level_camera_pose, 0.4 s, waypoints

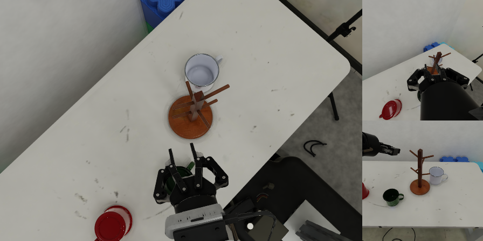R 3 555 18, -20 55 81, 97 -1 25, 41. Camera 914, 0 99 15, 100 0 0
R501639255480555581597499525041

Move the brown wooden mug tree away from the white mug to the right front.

R518637266470553579594500535042
